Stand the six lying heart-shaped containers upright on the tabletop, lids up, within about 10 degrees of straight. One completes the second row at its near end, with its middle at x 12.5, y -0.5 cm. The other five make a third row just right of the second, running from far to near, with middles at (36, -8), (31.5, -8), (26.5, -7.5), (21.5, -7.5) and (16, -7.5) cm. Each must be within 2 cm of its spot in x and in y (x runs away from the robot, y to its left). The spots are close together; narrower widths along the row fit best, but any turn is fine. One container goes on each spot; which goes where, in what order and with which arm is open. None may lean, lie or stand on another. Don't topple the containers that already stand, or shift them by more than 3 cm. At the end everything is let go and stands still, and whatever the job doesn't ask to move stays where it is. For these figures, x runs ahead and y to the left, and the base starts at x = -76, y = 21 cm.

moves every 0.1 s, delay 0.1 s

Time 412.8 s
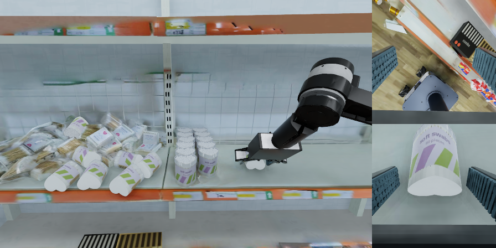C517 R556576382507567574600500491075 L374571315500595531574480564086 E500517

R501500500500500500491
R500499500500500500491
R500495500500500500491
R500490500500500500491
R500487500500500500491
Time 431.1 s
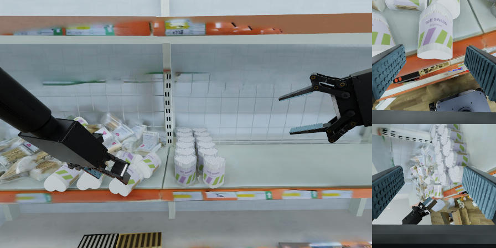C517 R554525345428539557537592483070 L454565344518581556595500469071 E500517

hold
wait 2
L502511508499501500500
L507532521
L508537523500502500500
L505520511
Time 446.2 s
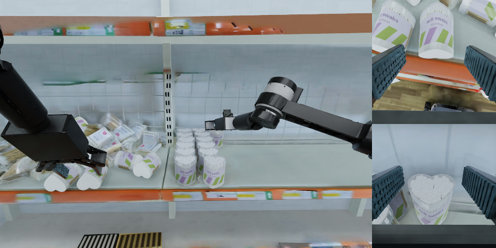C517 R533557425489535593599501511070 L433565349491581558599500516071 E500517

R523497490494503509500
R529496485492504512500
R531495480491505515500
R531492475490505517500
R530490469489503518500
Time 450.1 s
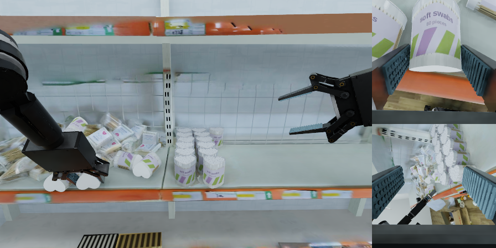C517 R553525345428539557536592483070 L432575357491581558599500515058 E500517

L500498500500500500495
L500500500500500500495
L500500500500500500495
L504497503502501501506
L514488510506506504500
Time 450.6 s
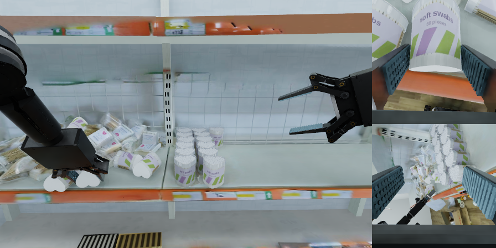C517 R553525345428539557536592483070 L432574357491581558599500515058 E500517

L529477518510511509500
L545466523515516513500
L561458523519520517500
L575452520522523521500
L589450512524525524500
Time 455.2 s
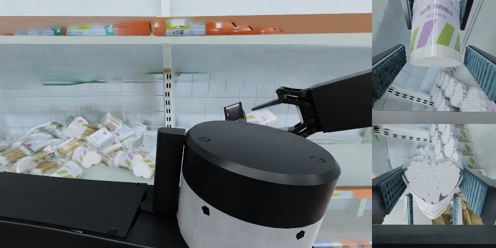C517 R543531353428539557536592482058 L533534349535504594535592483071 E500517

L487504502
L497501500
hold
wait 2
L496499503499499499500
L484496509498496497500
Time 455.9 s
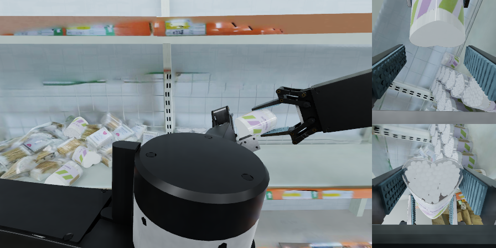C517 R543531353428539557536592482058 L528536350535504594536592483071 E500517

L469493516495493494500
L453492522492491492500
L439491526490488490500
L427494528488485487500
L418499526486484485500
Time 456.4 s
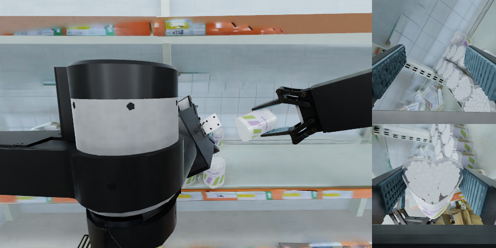C517 R543531353428539557536592482058 L506533361520513597551583478071 E500517

L412505521485484484500
L408511515484483483500
L408517508482483483500
L411523500481483482500
L416529492481484481500
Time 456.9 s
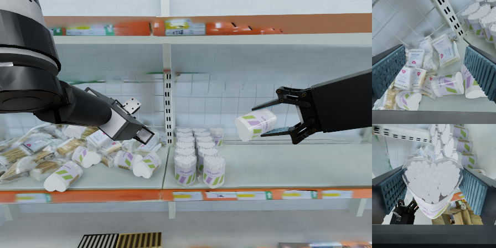C517 R543531353428539557536592482058 L459538369498540592580556477071 E500517

L424532485482485482500
L433533479482487482500
L443533475483489483500
L452531473485490484500
L462528472486491485500
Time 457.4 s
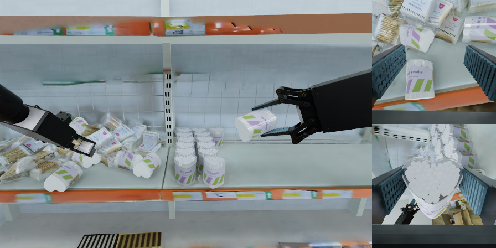C517 R543531353428539557536592482058 L424555359496568573597521486071 E500517

L470524474488493487500
L478518478491495490500
L485513483493496493500
L492508490496498496500
L497503496
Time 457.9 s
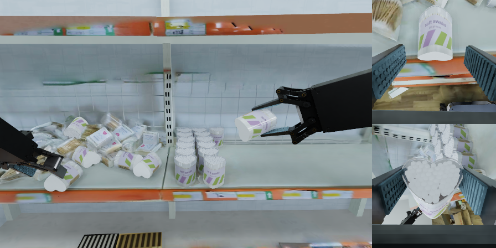C517 R543531353428539557536592482058 L411565348502580560600501494071 E500517

hold
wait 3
R500502502500500499500
R500509509501501495500
R501518519503502490500
R501525528505502485500
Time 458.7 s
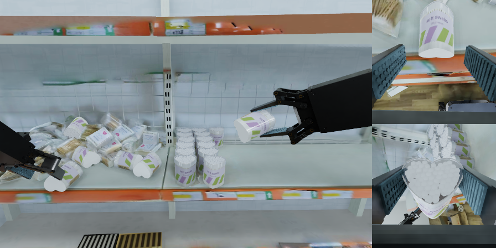C517 R543533356431542559540590483058 L411566347503581559600500495071 E500517

R501530535507502481500
R501533539508502478500
R502534543509501476500
R501532545510500474500
R499529545511500473500
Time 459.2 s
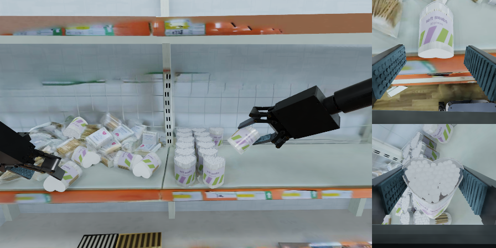C517 R545549377452555568571570494058 L411566347503581559600500495071 E500517

R497525544512500473500
R494520542512499474500
R491515539512498475500
R488510534511498476500
R486506529511498479500
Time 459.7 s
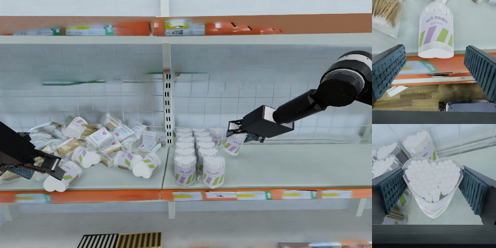C517 R543559399478555580596529506058 L411566347503581559600500495071 E500517

R485502523510498482500
R486501518508498485500
R488500512506498489500
R493500507503499494500
R497500502
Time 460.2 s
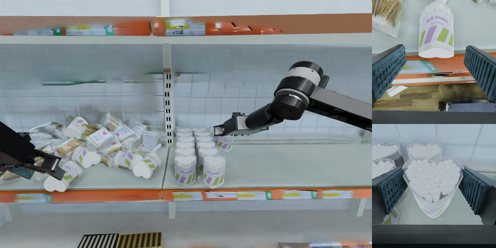C517 R537560409490547588599501511058 L411566347503581559600500495071 E500517

hold
hold
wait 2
R498502504498500500500
R494508510492500499500
R488513511488500499500
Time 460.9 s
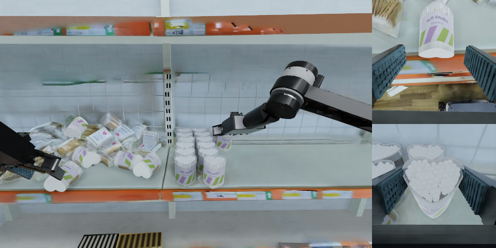C517 R537561411491550586599500511058 L411566347503581559600500495071 E500517

R487511507490500500500
R492505502496500500500
R497501500
hold
hold
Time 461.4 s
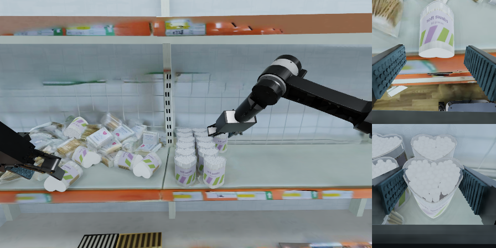C517 R533564414491558581599500511058 L411566347503581559600500495071 E500517

hold
R501500500500500500515
R502500500500500500515
R502500500500500500513
R502500500500500500505
R501495500505500501500
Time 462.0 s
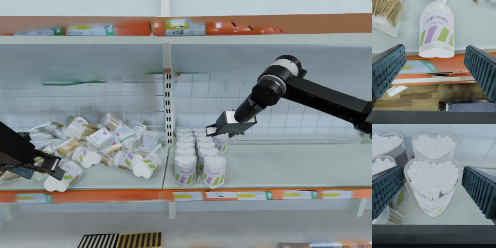C517 R533564413491558581599500511070 L411566347503581559600500495071 E500517

R501491499510500501500
R502489498512499501500
R502489498513499501500
R502490498513500501500
R501490498512500501500
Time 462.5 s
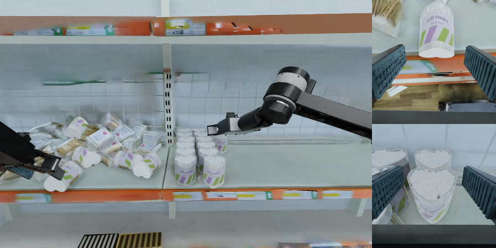C517 R533559412490542590599501511070 L411566347503581559600500495071 E500517

R501494499507500500500
hold
hold
hold
R503499499499500501500
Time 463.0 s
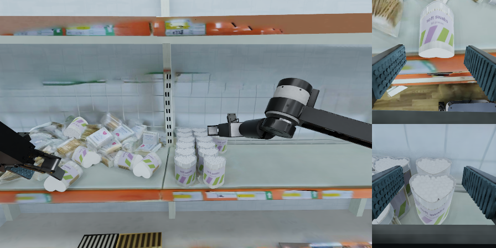C517 R533557412489534593599500511070 L411566347503581559600500495071 E500517

R509497496498501504500
R517495492496503508500
R523492487494505512500
R527489481492505515500
R529486475491505518500
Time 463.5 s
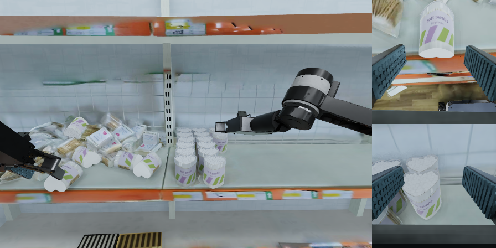C517 R541556407488540591599515506070 L411566347503581559600500495071 E500517

R529482468490505521500
R524480461489504523500
R519478456489504525500
R514475450489503526500
R508472446489501526500
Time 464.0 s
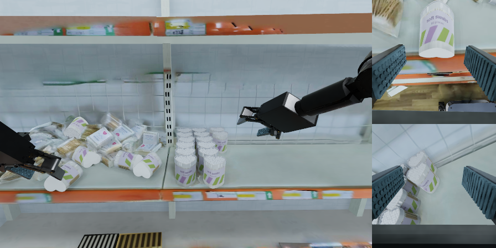C517 R552547387476550583584553492070 L411566347503581559600500495071 E500517

R503471444490499526500
R499470442491497525500
R496470443492496524500
R494471446493496521500
R494474451494496518500
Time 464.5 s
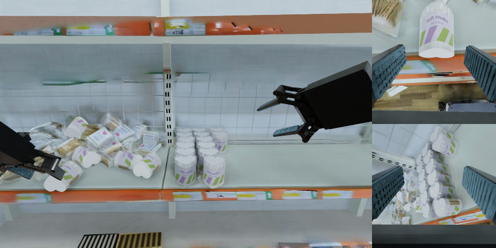C517 R551532358450547573553583482070 L411566347503581559600500495071 E500517

R494478459495496514500
R496483469497496510500
R498490481499498506500
R500496493
hold
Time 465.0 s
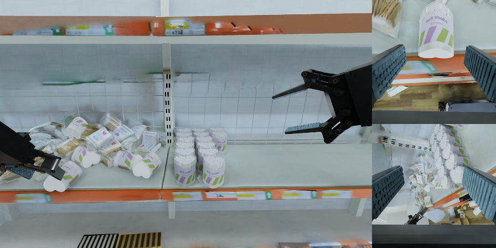C517 R549524342438541567537591479070 L411566347503581559600500495071 E500517

hold
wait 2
L501511509
L502531523
L502536524
L501520512
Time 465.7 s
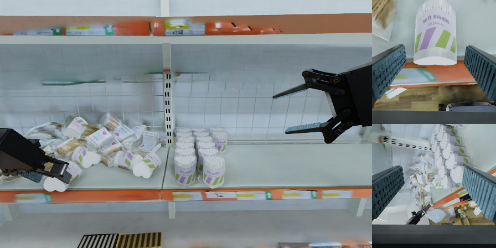C517 R549524341438541567537591479070 L411573353503581559600500495071 E500517

L500504503
hold
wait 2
L500500500500500500495
L500500500500500500495
L500500500500500500495
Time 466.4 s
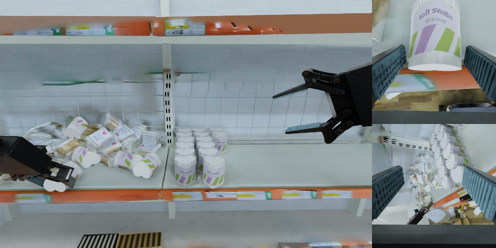C517 R549524341438541567537591479070 L411577355503581558600500495069 E500517

L500500500500500500491
L500495500500500500491
L500490500500500500491
L500493500500500500491
L500498500500500500495
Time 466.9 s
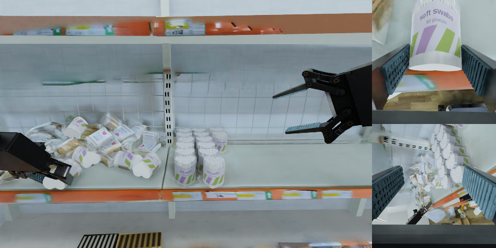C517 R549524341438541567537591479070 L411575355503581559600500495058 E500517

L500500500500500500495
L500500500500500500495
L502497502501501501506
L509491509504502503500
L518483518508505507500
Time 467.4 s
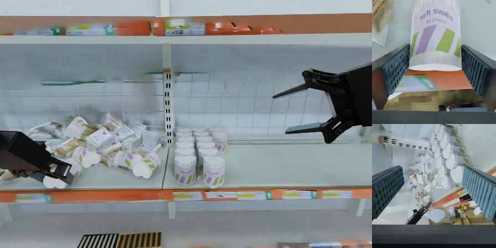C517 R549524341438541567537591479070 L412574355503580560600501494058 E500517

L528473525513508511500
L540465529516510513500
L553459530519512515500
L567454527521515517500
L580452520523517519500
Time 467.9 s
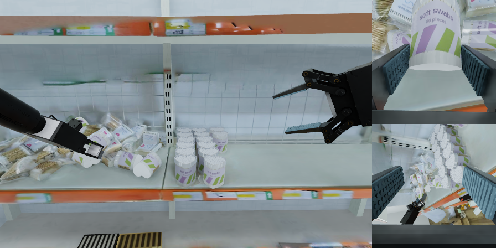C517 R549524341438541567537591479070 L432556369499561579594527481058 E500517

L592453511524519519500
L602457500524520520500
L608463488523521520500
L609473476522521519500
L605483468521520517500
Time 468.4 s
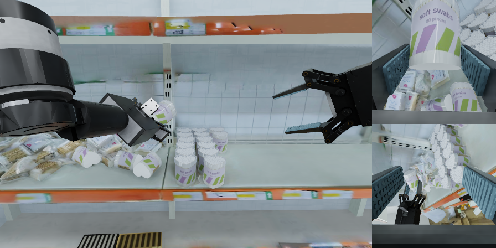C517 R549524341438541567537591479070 L483534370516524596569567472058 E500517

L598492462518519516500
L586500460516518515500
L569505463513515512500
L550507470509511508500
L529505482505506505500
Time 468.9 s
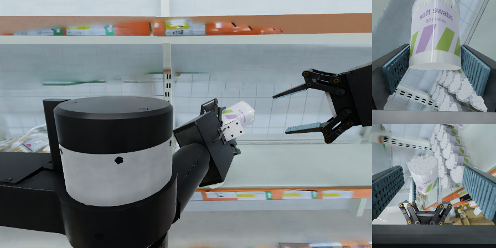C517 R549524341438541567537591479070 L527532352543504590540589477058 E500517

L511502493502502502500
L502500499
hold
hold
hold
